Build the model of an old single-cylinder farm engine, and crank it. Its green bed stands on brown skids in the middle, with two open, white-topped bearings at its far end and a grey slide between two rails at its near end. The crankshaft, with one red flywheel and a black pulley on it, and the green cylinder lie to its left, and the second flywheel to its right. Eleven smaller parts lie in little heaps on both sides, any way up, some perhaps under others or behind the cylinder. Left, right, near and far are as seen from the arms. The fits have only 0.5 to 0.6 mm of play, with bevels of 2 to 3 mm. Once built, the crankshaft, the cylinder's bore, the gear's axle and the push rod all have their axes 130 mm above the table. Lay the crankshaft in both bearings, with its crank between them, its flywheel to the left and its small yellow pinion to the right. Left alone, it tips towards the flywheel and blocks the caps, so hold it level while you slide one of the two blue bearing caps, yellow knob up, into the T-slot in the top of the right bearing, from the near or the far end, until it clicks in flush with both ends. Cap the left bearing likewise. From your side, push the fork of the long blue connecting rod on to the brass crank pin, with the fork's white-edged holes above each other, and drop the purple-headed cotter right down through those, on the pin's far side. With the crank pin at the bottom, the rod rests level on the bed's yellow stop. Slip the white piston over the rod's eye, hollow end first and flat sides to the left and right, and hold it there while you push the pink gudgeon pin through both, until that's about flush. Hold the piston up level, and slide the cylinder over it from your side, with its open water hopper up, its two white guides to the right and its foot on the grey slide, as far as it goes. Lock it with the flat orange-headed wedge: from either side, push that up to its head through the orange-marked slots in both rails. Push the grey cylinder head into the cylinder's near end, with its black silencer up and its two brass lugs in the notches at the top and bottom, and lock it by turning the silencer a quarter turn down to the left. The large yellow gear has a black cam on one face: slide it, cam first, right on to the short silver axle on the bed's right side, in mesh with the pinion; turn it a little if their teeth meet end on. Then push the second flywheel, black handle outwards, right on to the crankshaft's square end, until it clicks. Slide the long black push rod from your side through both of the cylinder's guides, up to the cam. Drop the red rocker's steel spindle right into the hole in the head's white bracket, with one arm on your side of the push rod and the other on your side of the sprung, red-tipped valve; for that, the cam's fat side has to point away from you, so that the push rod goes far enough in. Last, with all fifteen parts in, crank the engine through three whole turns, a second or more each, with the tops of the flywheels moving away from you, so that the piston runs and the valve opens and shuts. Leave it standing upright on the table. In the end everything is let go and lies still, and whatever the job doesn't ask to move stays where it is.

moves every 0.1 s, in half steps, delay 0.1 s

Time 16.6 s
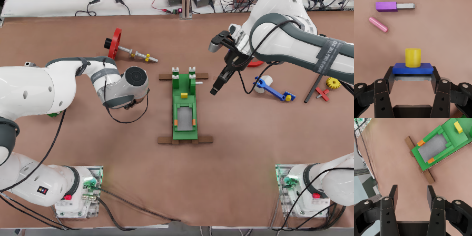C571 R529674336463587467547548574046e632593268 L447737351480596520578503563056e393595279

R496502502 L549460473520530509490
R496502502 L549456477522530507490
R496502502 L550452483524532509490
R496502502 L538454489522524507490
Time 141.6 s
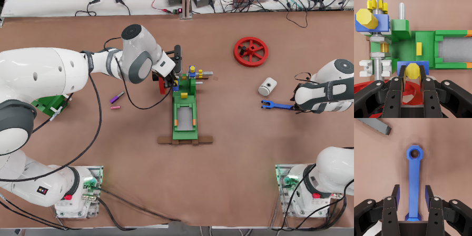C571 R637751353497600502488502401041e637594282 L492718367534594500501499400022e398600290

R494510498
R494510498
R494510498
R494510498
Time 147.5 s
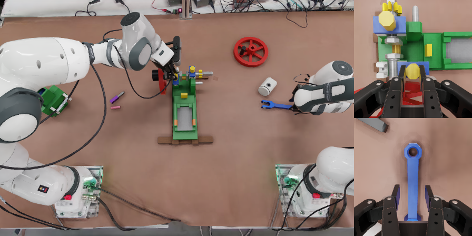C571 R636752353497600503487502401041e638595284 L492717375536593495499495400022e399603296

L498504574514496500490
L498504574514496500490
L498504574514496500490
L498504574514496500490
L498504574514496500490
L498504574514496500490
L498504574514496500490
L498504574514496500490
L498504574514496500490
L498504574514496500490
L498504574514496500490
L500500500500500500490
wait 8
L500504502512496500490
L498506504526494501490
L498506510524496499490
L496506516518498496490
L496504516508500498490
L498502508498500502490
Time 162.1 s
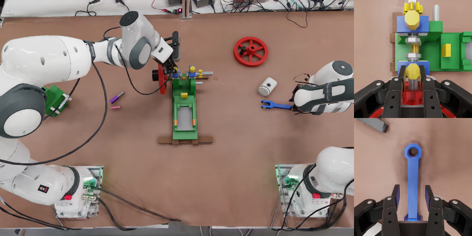C571 R636752353497600502487502401041e638595284 L492717385537593503501502400022e399605299

L502502506500492508490
L502502504504492510490
L500502506500500506490
L500502506496504500490
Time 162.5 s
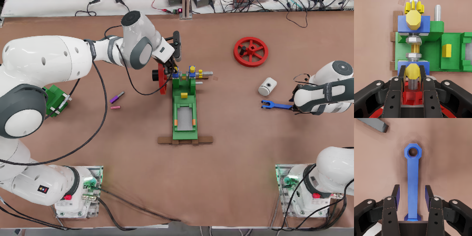C571 R636752353497600502487502401041e638595284 L492717385535593504504503400022e400605299

L498502506494506498490
L498502506494506498490
L500500502494504498490
L500502502494504498490
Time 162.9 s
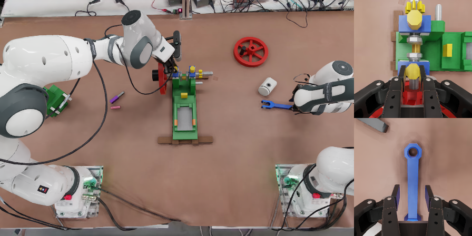C571 R636752353497600502487502401041e638595284 L492717385535594503503503400022e400605299

L500502502494504498490
L500502502494504498490
L500502502494504498490
L500502502496504498490
L498502496500504496490
L498502492504504494490
L500502492502506500490
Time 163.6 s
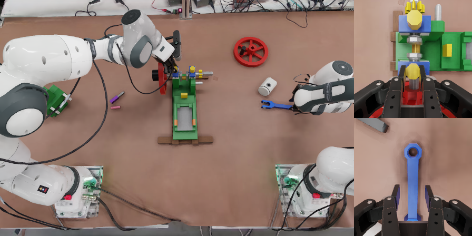C571 R636752353497600502487502401041e638595284 L492717385536593503502502400022e400605300

L500502492498510506490
L502502492492508506490
L502500494488506508490
L500502494490500502490
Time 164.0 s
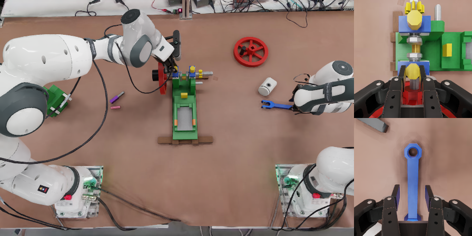C571 R636752353497600502487502401041e638595284 L492717385536593501501500400022e400606300

L498502494494494498490
L498502492502492494490
L496502492506492490490
L498502492506496496490
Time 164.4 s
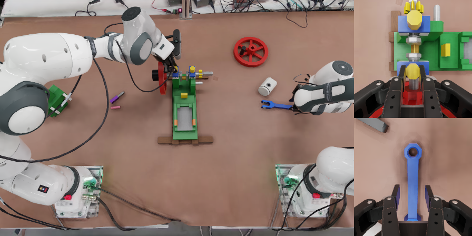C571 R636752353497600502487502401041e638595284 L492717386537593501503500400022e400606301

L498502490502502502490
L498500484500506504490
L498500484500506504490
L498500484500506504490
L498500484500504504490
L498500484500504504490
L498500484
L498500484
L498500484
L498500484
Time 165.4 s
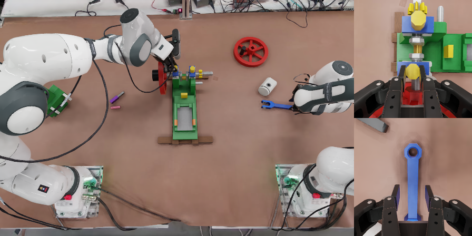C571 R636752353497600502487502401041e638595284 L492717386537593502503501400022e399606301

L498502484
L498502484
L498502484
L498502484
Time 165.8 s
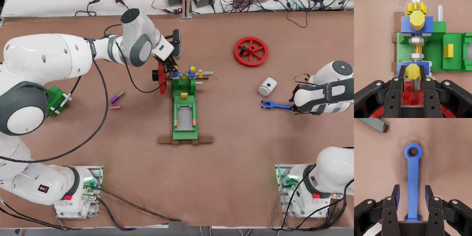C571 R636752353497600502487502401041e638595284 L492717386537593502502502400022e399606301

L498502486494502502490
L498502490490502502490
L498502490490504502490
L498500492490502500490
L500500500494502500490
hold
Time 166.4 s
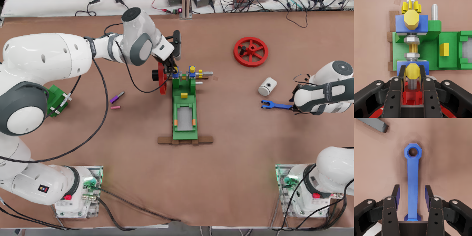C571 R636752353497600502487502401041e638595284 L492717384535593499500499400022e399606301

L500500504496500498490
L500500506500498498490
L500500506
L500500506
L500500506
L500500506
L500500506
L500500506
L500500506
L500500506
L500500506
L500500506
L500500506
L500500506
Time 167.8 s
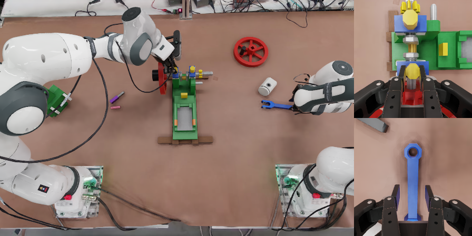C571 R636752353497600502487502401041e638595284 L492717384535593499500498400022e399606301

L500500506
L500500506
L500500506502498500490
hold
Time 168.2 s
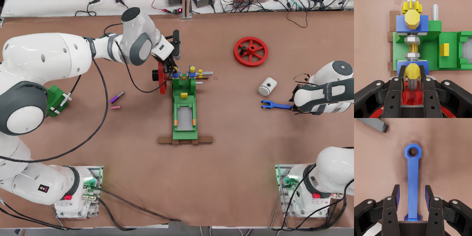C571 R636752353497600502487502401041e638595284 L492717385536593499501499400022e399606301

L502500502504500500490
hold
hold
hold
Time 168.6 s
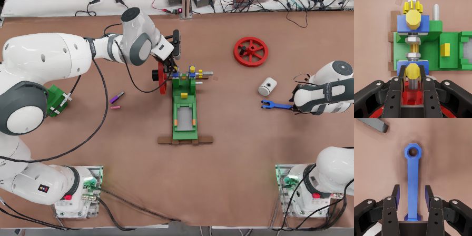C571 R636752353497600502487502401041e638595284 L492717385536593500501499400022e399606301

hold
L500500500502500500514
L500500500502500500513
L500500500502500500513
L502500500502500500505
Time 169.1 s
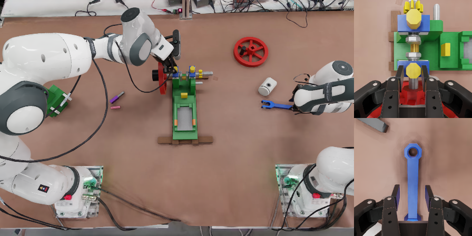C571 R636752353497600502487502401041e638595284 L491718385536593500502499400035e399606301

L508494498
L510490498
L510490496
L510490496
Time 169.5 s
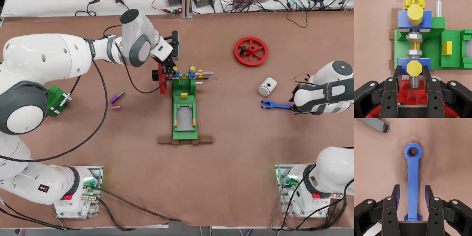C571 R636752353497600502487502401041e638595284 L490719385536593501502500400035e399606301

L510490496
L510490496
L510490496
L510490496
L508490498
L506490500
L502490502
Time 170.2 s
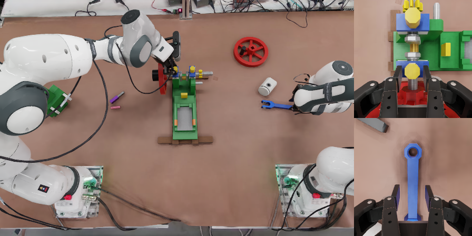C571 R636752353497600502487502401041e638595284 L492718385536593501501500400035e399606301

L498492502
L496496502
L496496500
L496496500
L496496500
L496496500
L496496500
L496496500
L496496500
L496498500
L496498500
L496498500
L496500500
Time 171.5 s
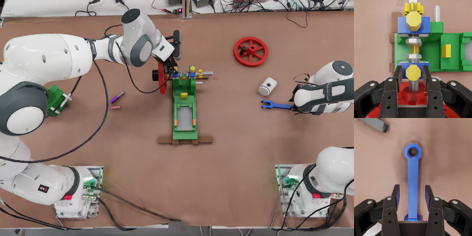C571 R636752353497600502487502401041e638595283 L492717385537593501501501400035e399606300

R494486496498500488500 L492490498
R488470492497500476500 L486480498
R490456490495502464500 L480464497
R494442490495502458500 L476452497
R516452500497502454500 L470436497498498498500
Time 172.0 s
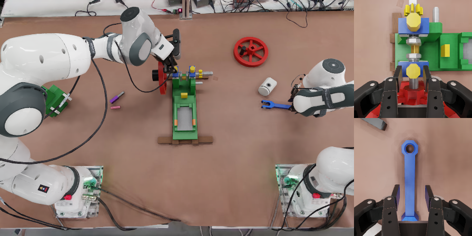C571 R633749351510600499487500401041e635594280 L491714385536593501501501400035e398604299

R532466511497502454500 L468424495496498496500
R532496515499502466500 L472412491494496492500
R526524515499502480500 L480406487492496488500
R516542510498502492500 L488410486492496488500
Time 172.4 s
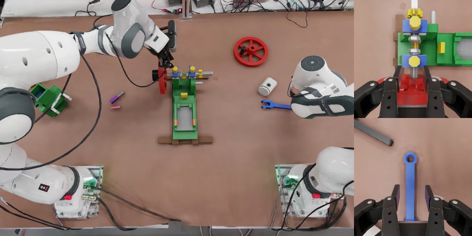C571 R638744352532595500487504401041e633594277 L487700385539592501504499400035e395600292

R506552506 L500410482494494486500
R500554506494502504500 L513412480494492484500
R496552510496500506500 L521410479494492482500
R494544512496500506500 L516432482494492486500
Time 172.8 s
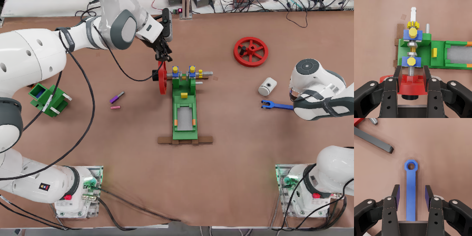C571 R639748351534594499487503401041e635594281 L488687383545590501507497400035e393598287

R494536512498502506500 L503432478494488486500
R494528510498502506500 L493430474494482484500
R496522510 L489440476496482484500
R496520508 L457478477498482488500
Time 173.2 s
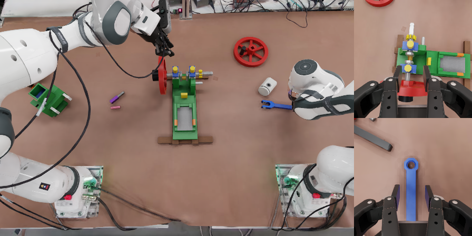C571 R639750352533594498486503401041e636595285 L490675381552585503512496401035e390595280

R496520508 L431516478498480490500
R496520508 L408544484500478492500
R496520508 L418546488502484494500
R496520508 L416548490504484496500
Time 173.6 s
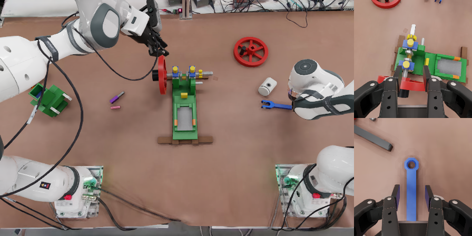C571 R639750352533594498486503401041e637595285 L481678380555583506520494402035e388593275

R496520508 L416546492504484496500
R496520506 L410550492506482496500
R496518504 L424540492504484496500
R496514502 L420542490504484498500
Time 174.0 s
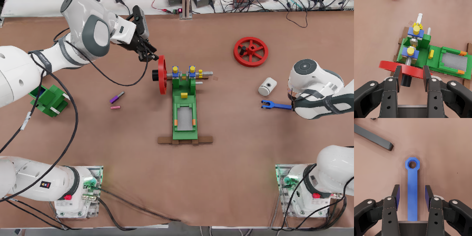C571 R639751353532595497486502401041e638596287 L471684380556582511527494404035e386592270

R498506502 L418544490506484498500
L410548492506482498500
R498496502 L424542490506486500500
R500494500 L422542490504484502500
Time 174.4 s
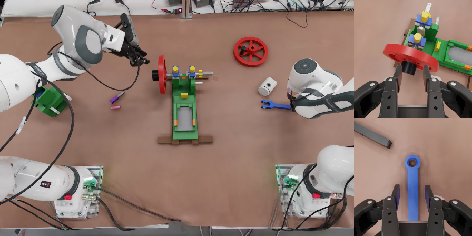C571 R638753353531595496486501401041e639596289 L459691380555582517535496406035e384592266

R500494500 L420544490504482502500
R500494500 L412548490506480502500
R500494500 L426540490506484500500
R500494500 L424542486504486502500
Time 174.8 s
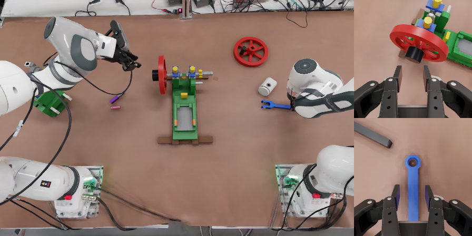C571 R638753353531595496486501401041e639596289 L450697380553582522542497409035e383592265

R500494500 L420544486504484504500
R500496500 L412548488504482504500
R500496498 L426540488504486504500
R500496498 L426542486504486504500
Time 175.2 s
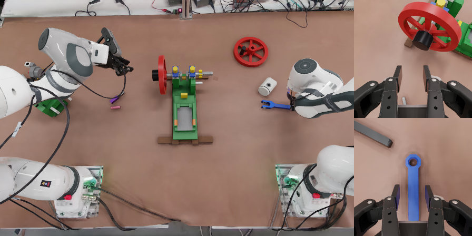C571 R638753353531595497486501401041e639596289 L440704379549583526549498413035e383592264

R502496498 L424544486504486504500
R502496498 L414550484504484506500
R502496498 L428542484502488506500
R502496498 L428544482502488506500
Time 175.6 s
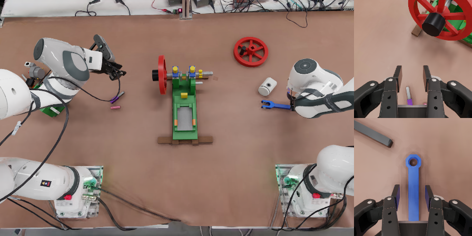C571 R638753353531595497486501401041e639596289 L430711378546584529555500416035e382592264

R502496498 L426548482502488504500
R502496498 L418556482502488506500
R502496498 L430548484502490506500
R502496498 L432554482500492506500
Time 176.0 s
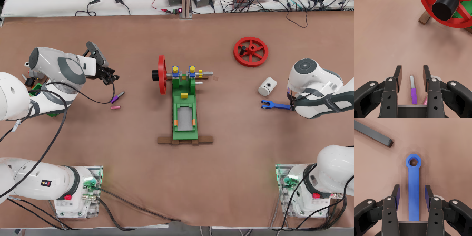C571 R638753353531595497486501401041e639596289 L420717376542585532559501420035e381592265

R502496496 L432562482500492506500
R502496496 L425572480500492506500
R502496496 L436566482500492506500
R502496496 L441574478498492508500
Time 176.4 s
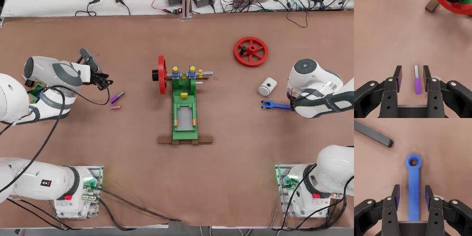C571 R638753353531595497486501401041e639596289 L412723374541585534562502421035e381592266

R502496496 L443580472498492508500
R502496496 L439588466496492508500
R502496498 L449576471496494508500
R502494498 L465578463496496508500
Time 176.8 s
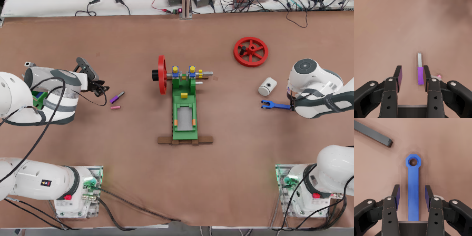C571 R638753353531595497486501401041e639596289 L405733369538586535565502424035e381592272

R502494498 L479578459496496508500
R500496498 L487580454498496508500
L491568460496498508500
L501564468496498508500
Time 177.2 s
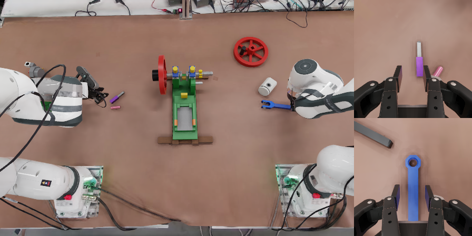C571 R638753353531595497486502401041e639596289 L404740365537585536566503425035e382593276

L507556478496498508500
L508552486496500508500
L510550492496500508500
L506542496496500506500
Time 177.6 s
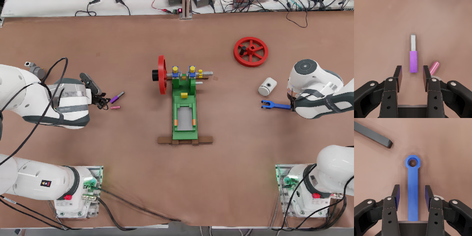C571 R638752353531595497486502401041e639596289 L406746362536586536567503426035e383594281

L502540500496500506500
L500538502496500506500
L500538502496500506500
L500540502496498506500
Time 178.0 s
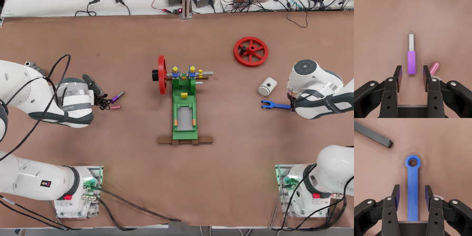C571 R638752353531595498486502401041e639596288 L406748362536586536566503425035e384596285

L500542502496498506500
L500538502496500506500
L498532500496500506500
L496526500496500506500
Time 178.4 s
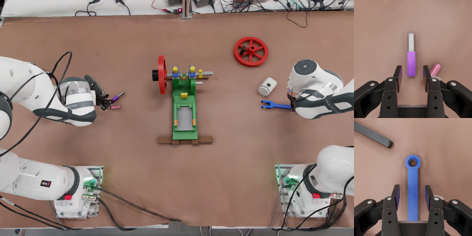C571 R638752353531595498486502401041e639596288 L407751363536586536567503426035e385596287

L496522498
L494520496
L494520496
L494520496
L494520496
L494520496
L494520496
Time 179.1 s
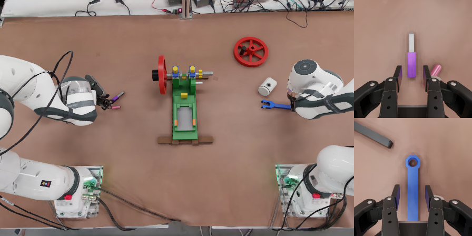C571 R638752353531595498486502401041e639596288 L407751363536586535567503426035e385597289

L496518496
L498514498
L498508500
L498504500
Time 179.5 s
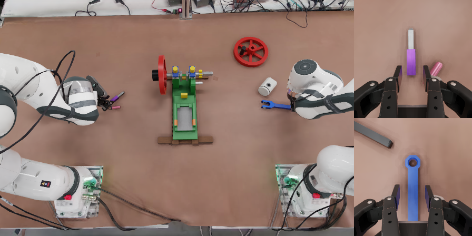C571 R638752353531595498486502401041e639596288 L407753363534588534567503425035e386598290

hold
hold
hold
R498506500
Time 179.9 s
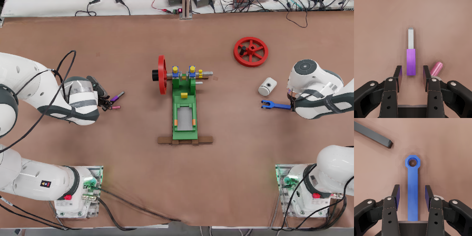C571 R638752353531595498486502401041e639596288 L407753363534588534567503425035e386598291

R498512500500500502500
R498518500
R500524502
R500530502
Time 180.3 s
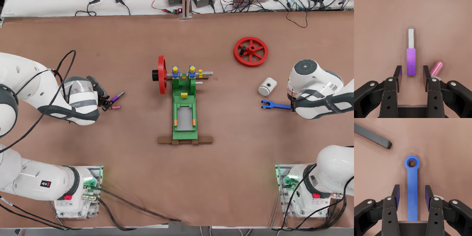C571 R639752352532595497485502401041e639596289 L406753362534588534567503426035e386598291

R496536504
R494534502
R492536504
R492536506
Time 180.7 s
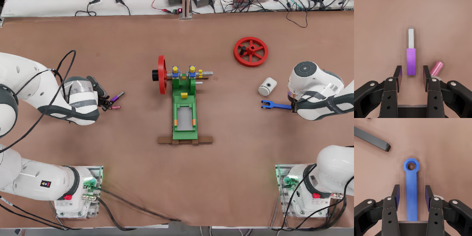C571 R640755352532595498485503401041e640597290 L406753362534588534567503426035e386598291

R492534510
R490528510
R490524512
R490520516
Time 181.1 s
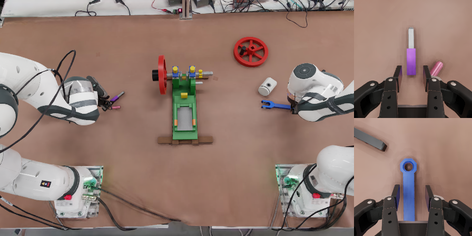C571 R640756351532595497485502401041e641597292 L406753362534588534567503426035e386598291

R492518516
R492518516
R492518516
R492518516
R492518516
R492520514
R492520514
R492518512
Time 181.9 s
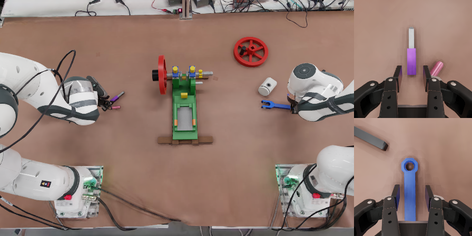C571 R640756352532595498485503401041e641598292 L406753363534588534567503426035e386598291

R492516510
R492514510
R494514508
R494512508
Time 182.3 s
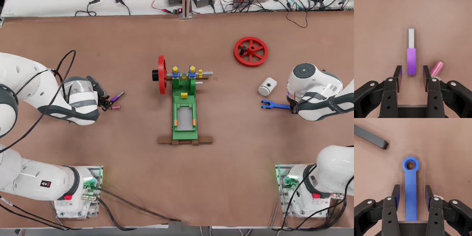C571 R640757352531595498485502401041e642598293 L406753363534588534567503426035e386598291

R494512508
R494512508
R494512508
R494512508
R494512506
R494510504
R496508502
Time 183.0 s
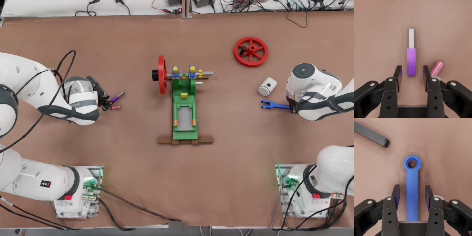C571 R639758353531595497486502401041e643599295 L406753363534588534567503426035e386598291

R498504502
hold
hold
R500498502500500500460
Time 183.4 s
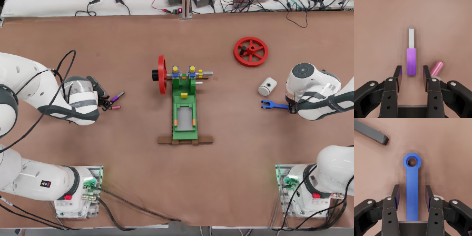C571 R639759353530595497486502401041e643599296 L406753363534588534567503426035e386598291

R500498500500500500460
R500498500500500500460
R500498500500500500477
R500498500500500500482
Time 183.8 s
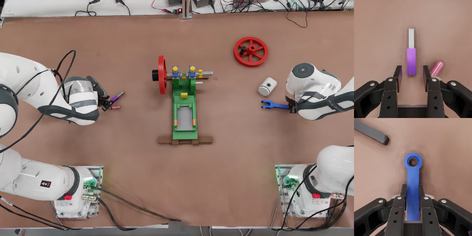C571 R639759353530595497486502401018e643599296 L406753363534588534567503426035e386598291

R500498500500500500482
R500498500500500500482
hold
R500488500
R500478500
R500460498
R502444498
R500424492500498498490
